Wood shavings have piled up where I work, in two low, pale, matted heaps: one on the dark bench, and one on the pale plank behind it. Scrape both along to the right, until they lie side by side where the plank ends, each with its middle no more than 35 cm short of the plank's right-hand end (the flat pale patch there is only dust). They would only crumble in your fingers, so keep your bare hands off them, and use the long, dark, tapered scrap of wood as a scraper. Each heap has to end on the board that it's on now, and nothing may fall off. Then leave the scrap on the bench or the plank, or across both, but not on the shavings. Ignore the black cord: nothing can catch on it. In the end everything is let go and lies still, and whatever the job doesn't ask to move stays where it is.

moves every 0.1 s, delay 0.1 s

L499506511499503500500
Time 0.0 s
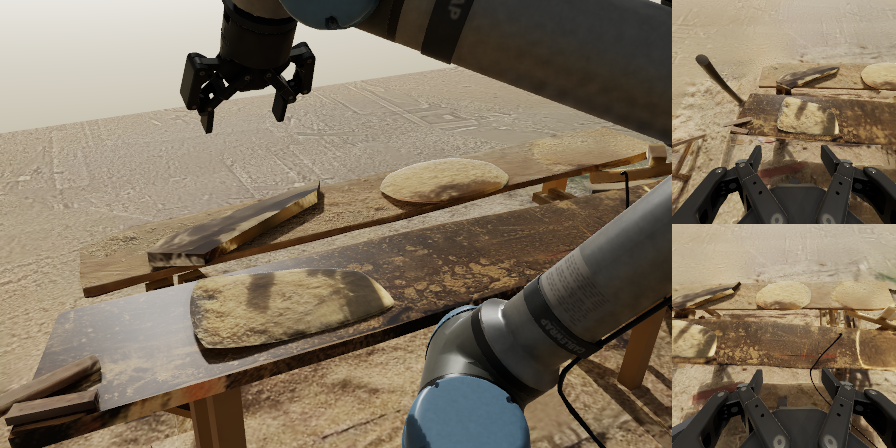C528 R632565508478589539588501547088 L471560421475587542587501549087

L498513522499506500500
L497525542498512500500
L496531553497515500500
L495537565496519500500
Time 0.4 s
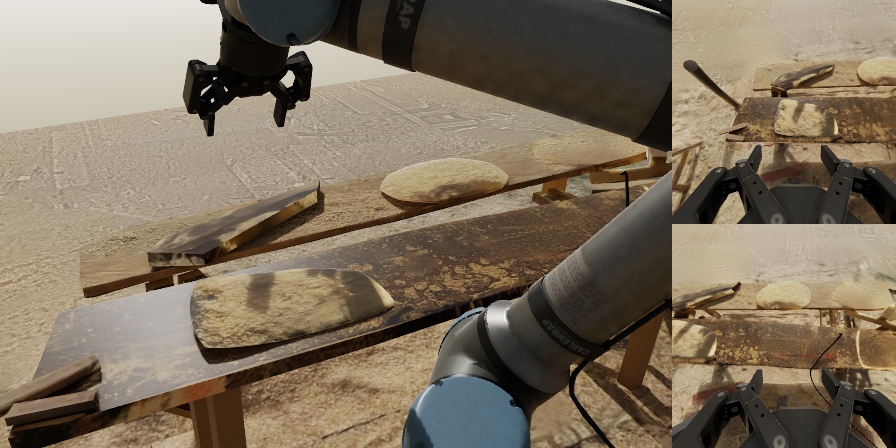C528 R632565508478589539588501547088 L470566431479588543592502540087

L495539568496519500500
L494539570496520500500
L495539570496519500500
L494539569496520501500
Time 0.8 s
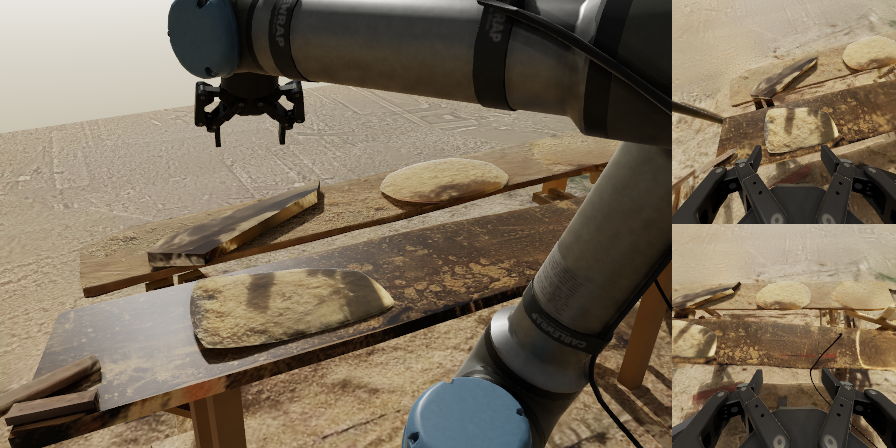C528 R632565508478589539588501547088 L468580456490590542599503516087

L495539569496520501500
L494539569496520501500
L494540570496520500500
L494540570496520500500
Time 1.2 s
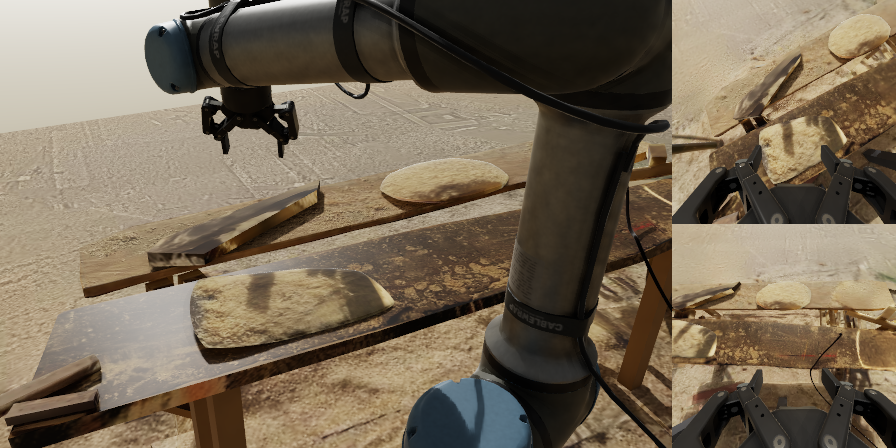C528 R632565508478589539588501547088 L465595481499592539599504491087

L495540570496520500500
L495540570496519500500
L495541569496520500500
L495541569496520500500
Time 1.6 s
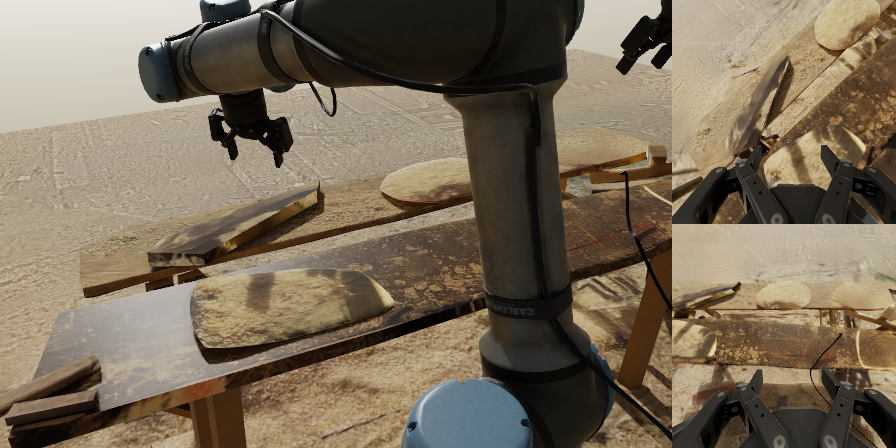C528 R632565508478589539588501547088 L463609507508594533594503466087

L496541569496520500500
L496542568496519500500
L496543567496520500500
L497542558497515500500
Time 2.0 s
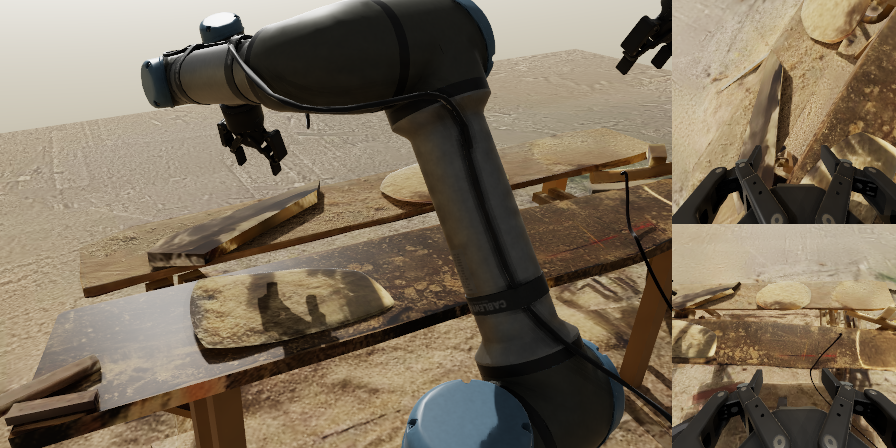C528 R632565508478589539588501547088 L461624532516596525583501444087

L498540551498511500500
L499539542499504500500
L499539541
L500532530
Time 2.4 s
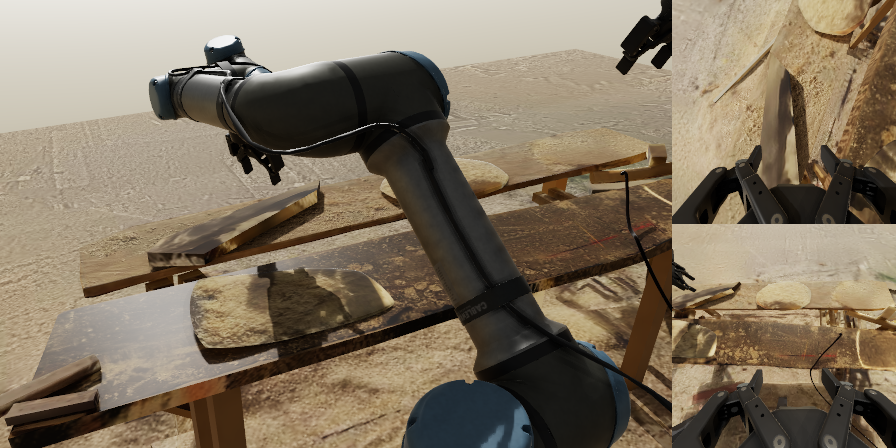C528 R632565508478589539588501547088 L459638551518596521575500434087

L500525523
L500513510
L500507505
hold
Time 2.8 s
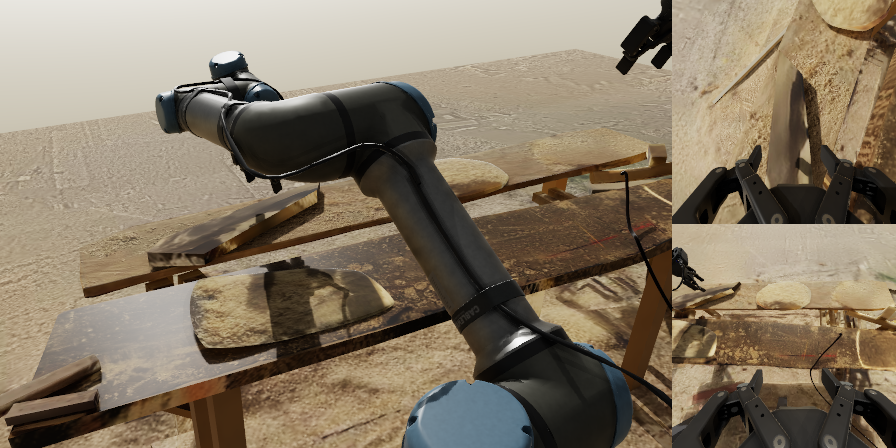C528 R632565508478589539588501547088 L459645558518596521575500434087

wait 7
L504511503
L507522505499501500500
L508532508
L508533508
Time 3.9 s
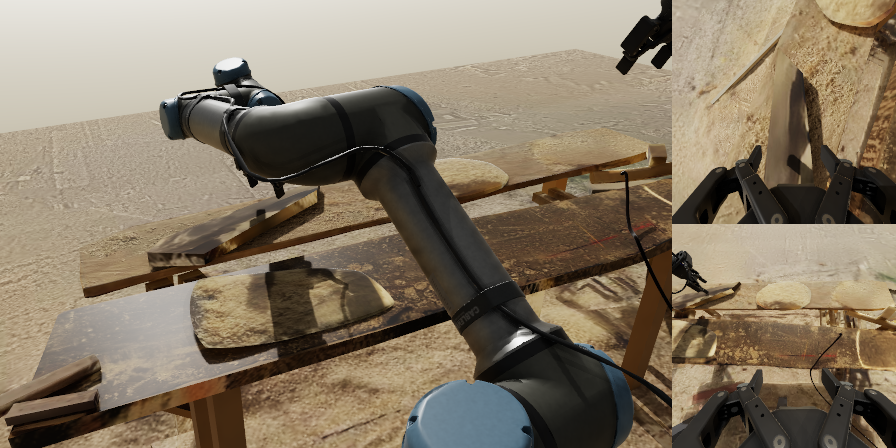C528 R632565508478589539588501547088 L461651559519596520575499433087

L506529507
L506526506
L504522504
L504519504
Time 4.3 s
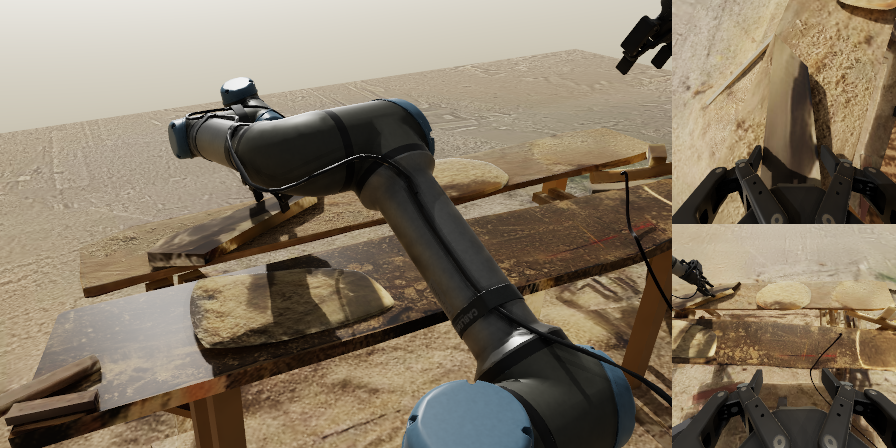C528 R632565508478589539588501547088 L463661562519596520574499433087

L501510502
L501504501
L500500500501501500460
L500500500501501500460
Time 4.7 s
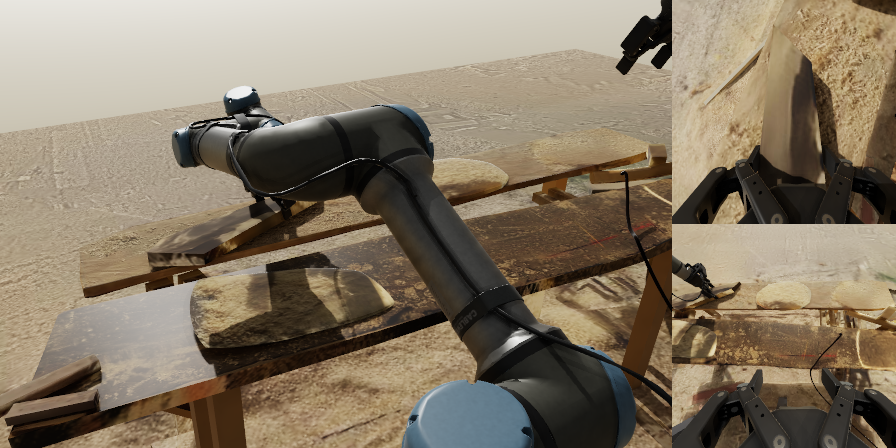C528 R632565508478589539588501547088 L464665563519596520574499433087

L500499500500501500460
L499498500500500500460
L499498500500500500460
L499499500501500500460
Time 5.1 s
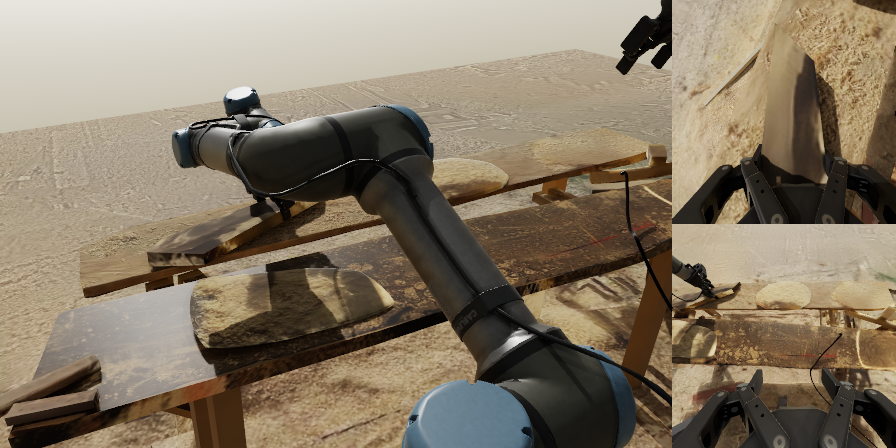C528 R632565508478589539588501547088 L464665563519596520574499433080

hold
L499498500
hold
hold
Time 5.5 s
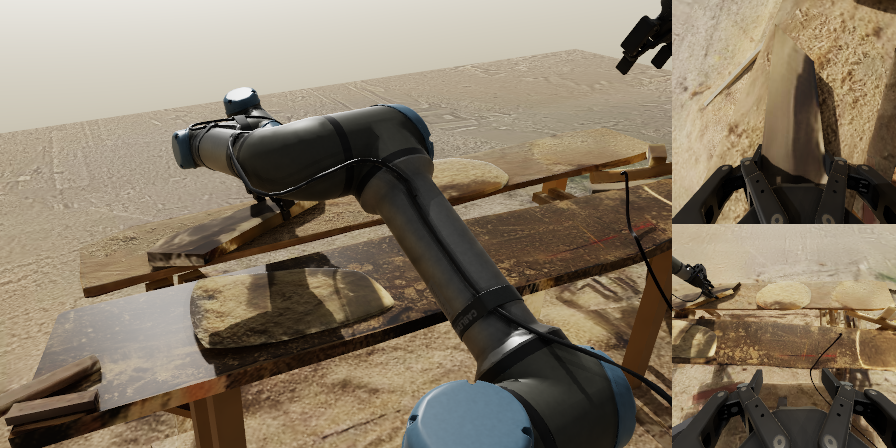C528 R632565508478589539588501547088 L464665563519596520574500433080

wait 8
L507493495501507498490
L514485490502515497490
L519480483503523495490
L519480480503525495490
L515483475503525494490
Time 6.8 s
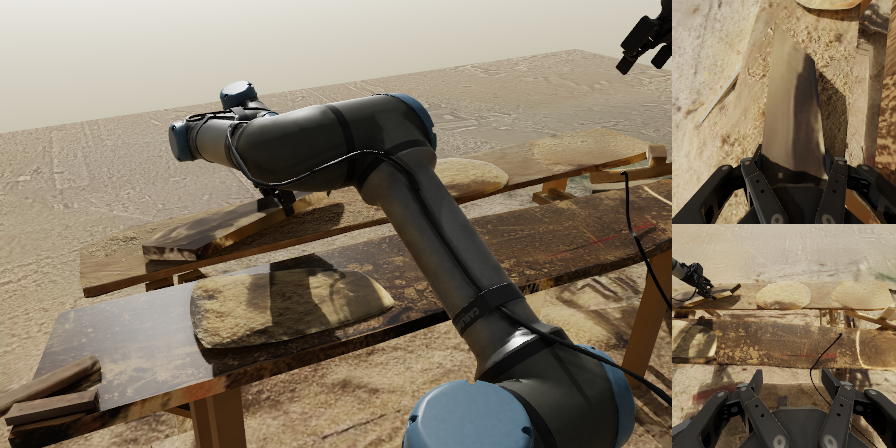C528 R632565508478589539588501547088 L468660559527595518559499419080

L511486472502525495490
L504490467501525496490
L501492464500526498490
L494495461500526499490
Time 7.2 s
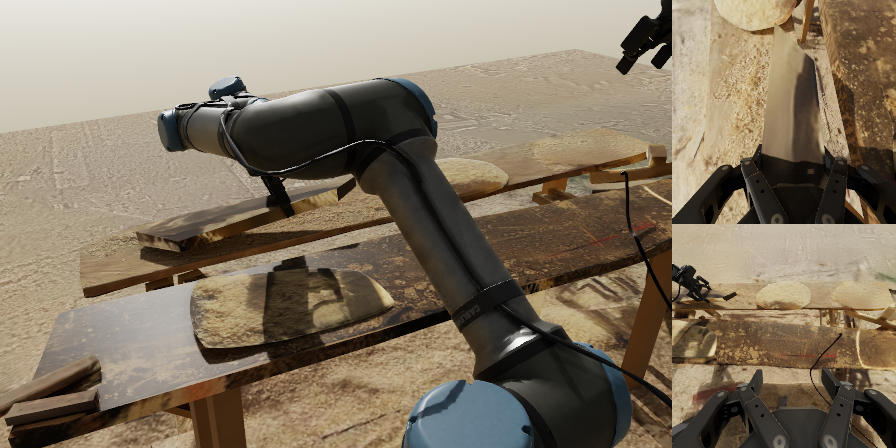C528 R632565508478589539588501547088 L472655548537592510530499405080

L490497460500525499490
L483499459500525499490
L480499458500525499490
L473500456500526500490
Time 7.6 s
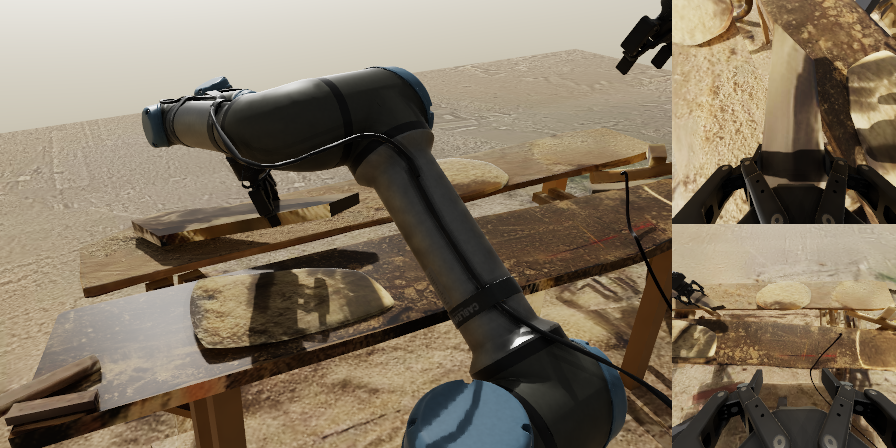C528 R632565508478589539588501547088 L468653533540592498497499400080

L468500455500525500490
L462501455499525500490
L459501456499525500490
L454500458499526499490
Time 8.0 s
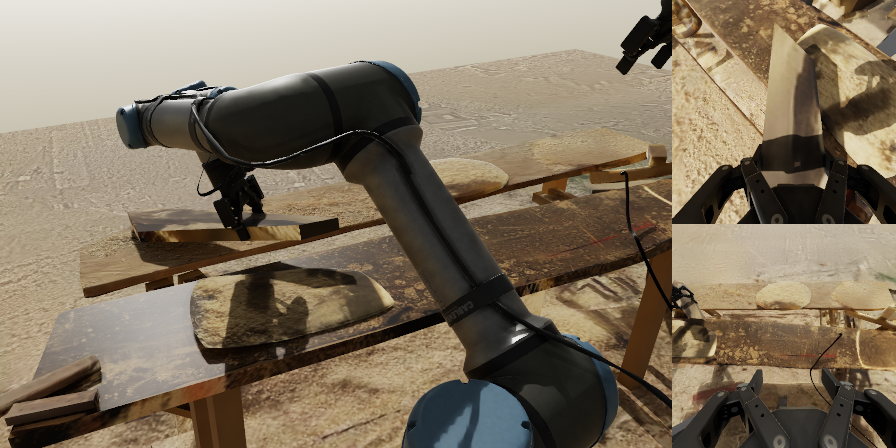C528 R632565508478589539588501547088 L456653517537592485466499406080

L450501459499526499490
L446501462499525499490
L445503462499524499490
L442503466499524499490
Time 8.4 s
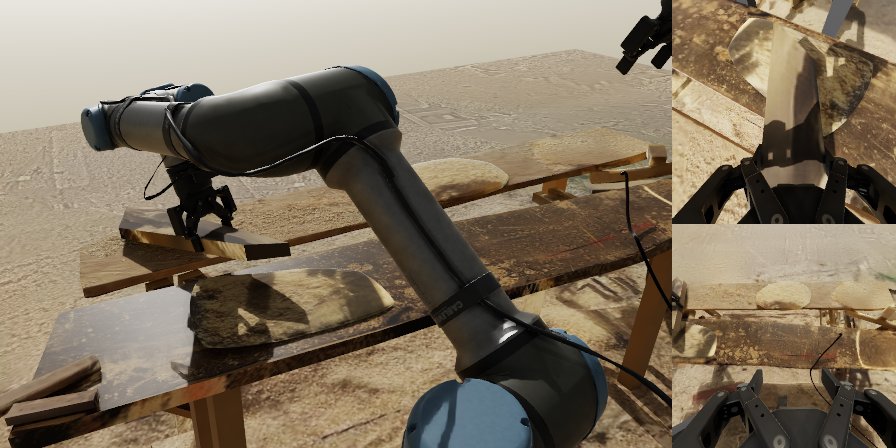C528 R632565508478589539588501547088 L437653502531591473437498422080

L441503467499524499490
L443504472498522499490
L446503474498520499490
L459504481499515500490
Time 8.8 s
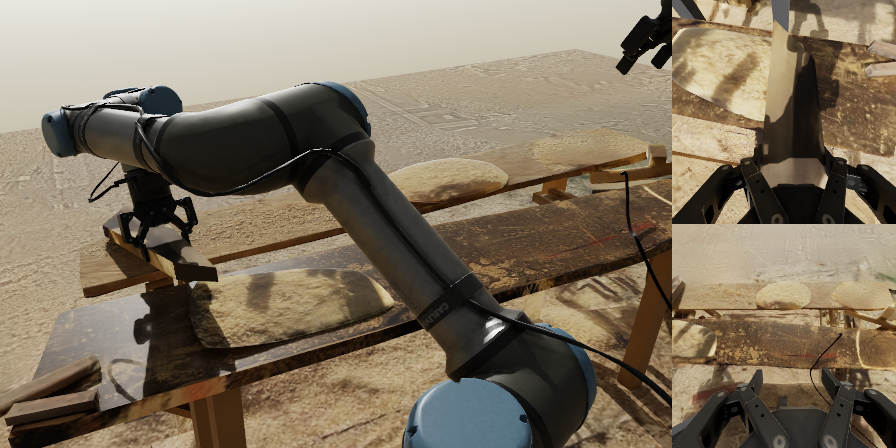C528 R632565508478589539588501547088 L416653491522591465417498444080

L470503485500511500490
L487503493500505500490
L494502497
L500503500
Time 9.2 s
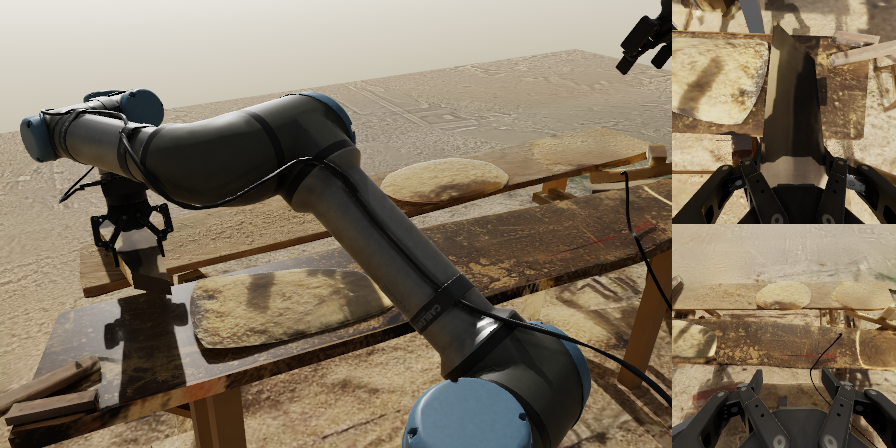C528 R632565508478589539588501547088 L406653486517591462411498455080

L501503500
L501503499
L501503499
L501503499
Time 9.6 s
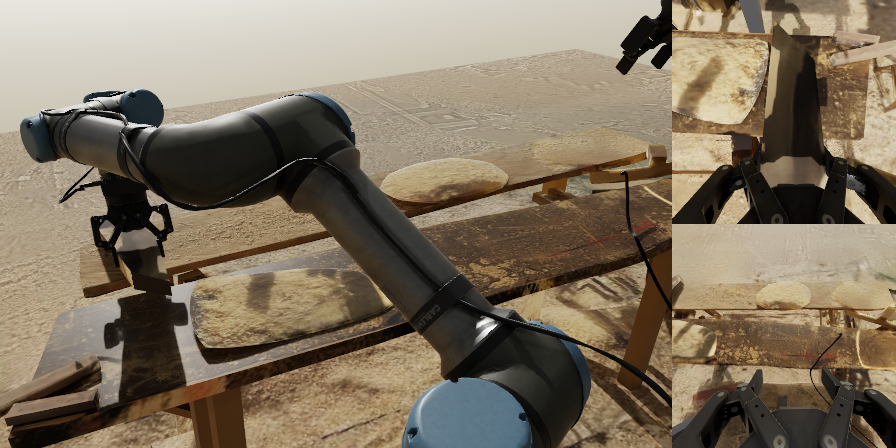C528 R632565508478589539588501547088 L406653486517591462411498455080

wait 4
L500511500504501501490
L500522500508501503490
L502527501512502504490
L502525502513501504490
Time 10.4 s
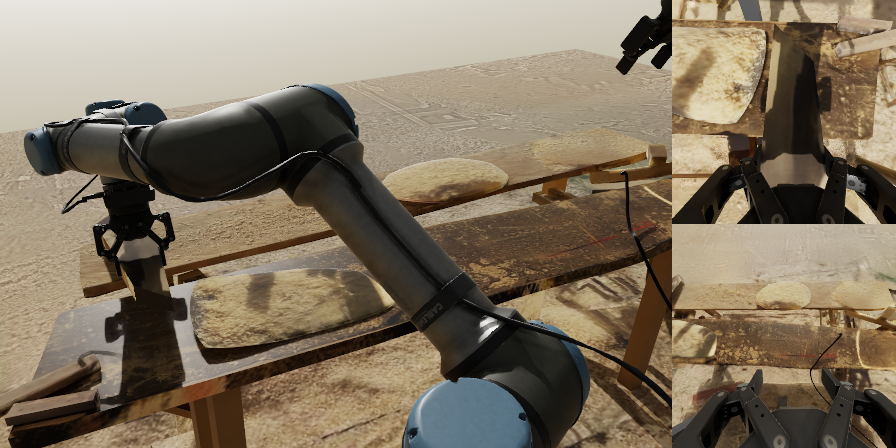C528 R632565508478589539588501547088 L406659486515593467410499456080

L510516505508501503490
L516507507503501501490
L523500510
L525500510
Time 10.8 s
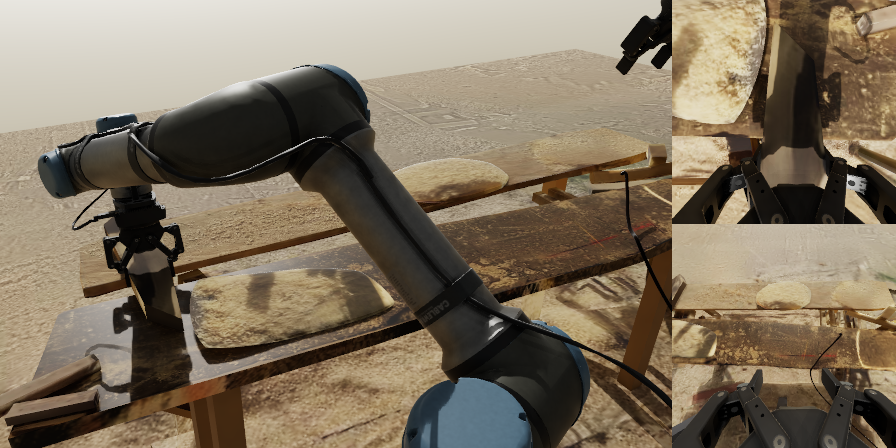C528 R632565508478589539588501547088 L410664487512596475410500457080

L531499512
L535499514
L541499516
L542499516
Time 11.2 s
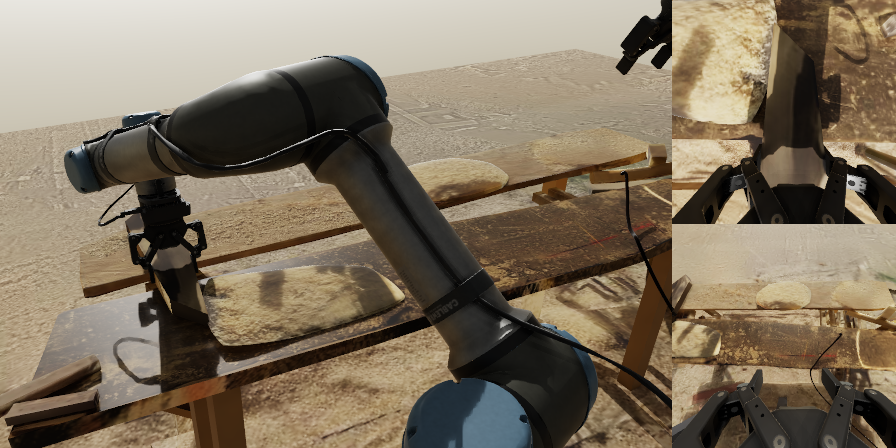C528 R632565508478589539588501547088 L422664492512596475410500457080

L548499518
L551498520
L556499522
L557499522
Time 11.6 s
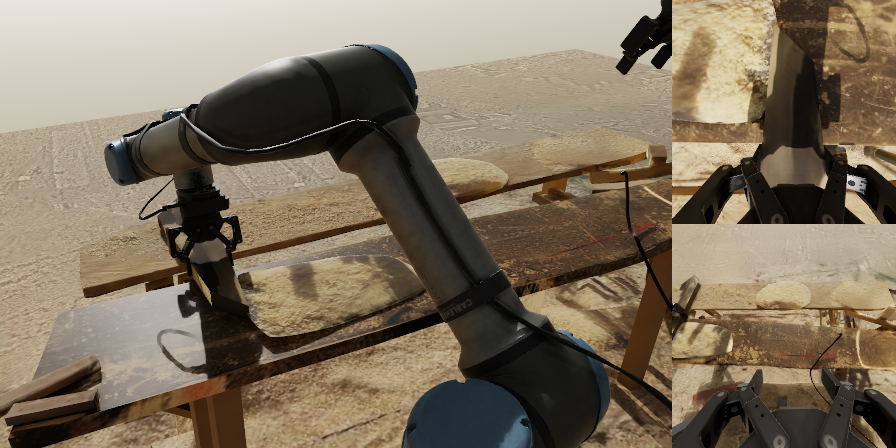C528 R632565508478589539588501547088 L439664498512596475410500457080

L558499522
L558498521
L558499521
L558499522
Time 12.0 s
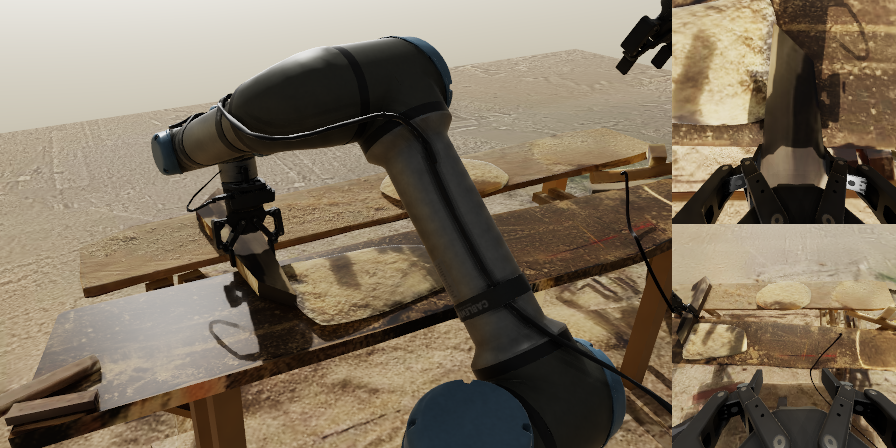C528 R632565508478589539588501547088 L460664506512596475410500457080

L557499522
L557499522
L558499522
L558499522
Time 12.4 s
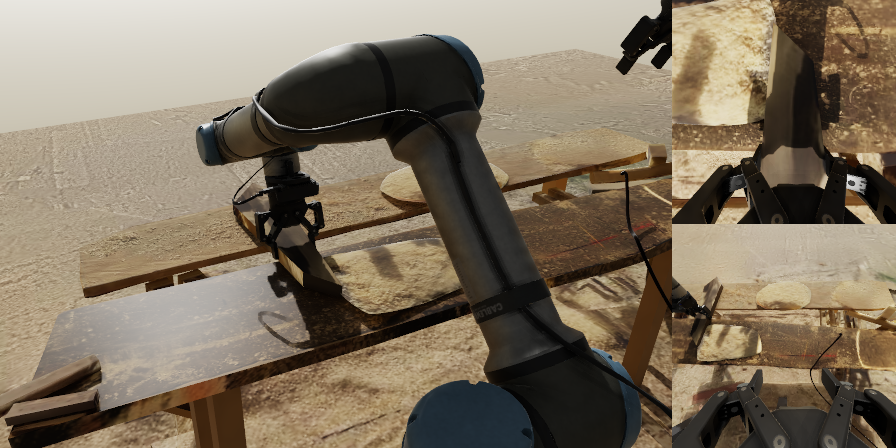C528 R632565508478589539588501547088 L481664514512596475410500457080

L558500522
L558501522500498500490
L558501523
L558502522500497500490
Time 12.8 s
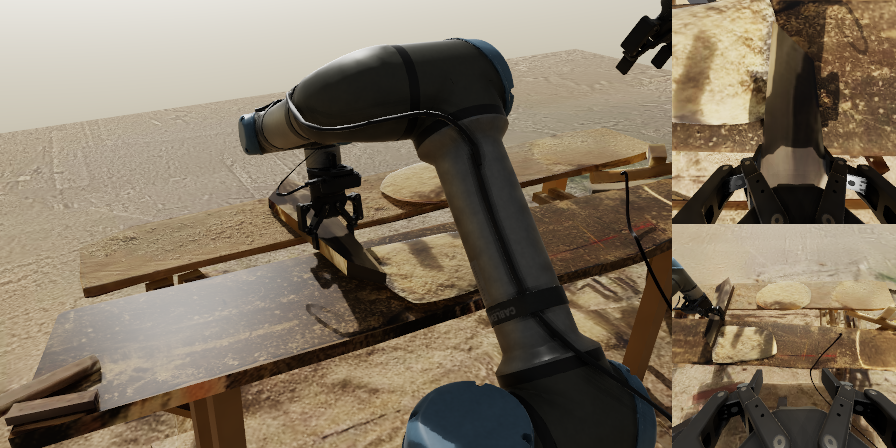C528 R632565508478589539588501547088 L502664522512596476410500456080

L558501522500497500490
L558502522500496500490
L555502521
L552503521500498500490
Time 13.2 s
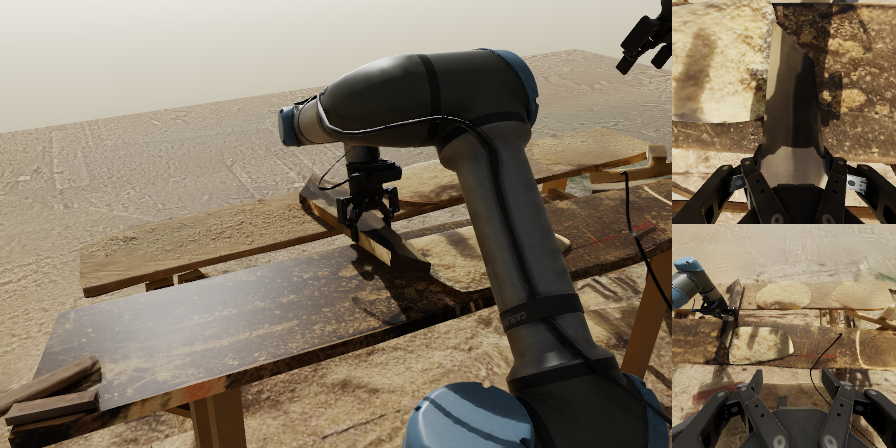C528 R632565508478589539588501547088 L523664530512596476412500452080

L541503516
L530503512501498500490
L515502505
L507501503
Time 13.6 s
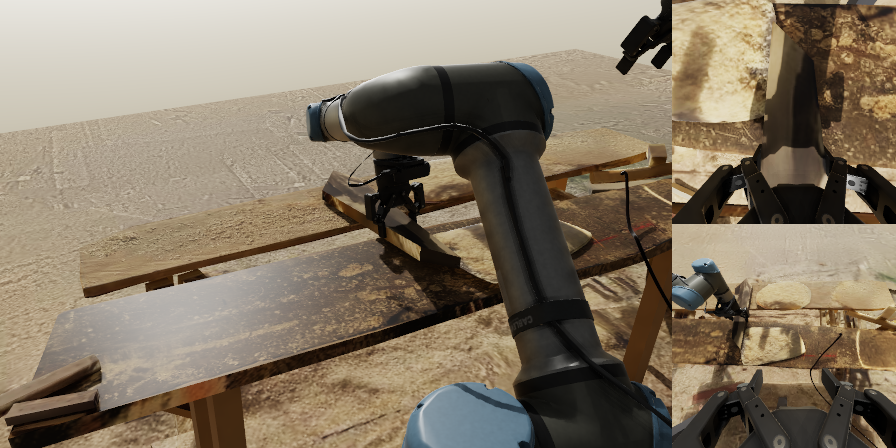C528 R632565508478589539588501547088 L536664535513597477413500451080

L501502500
hold
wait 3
L501501500500500500514
L501501500500500500508
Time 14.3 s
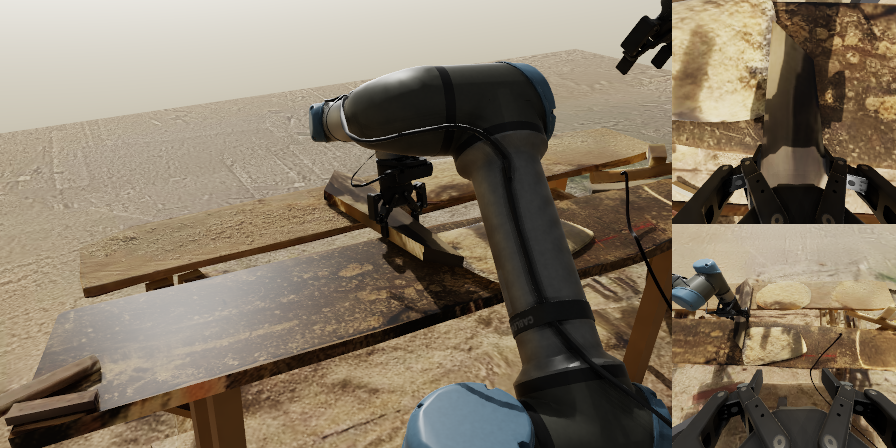C528 R632565508478589539588501547088 L537664536513597478413500450080

R491508501501500501500 L499488503500500500508
R481516503502500501500 L497476506500500500505
R465530505504500502500 L494462507
R455537507505499502500 L491457506
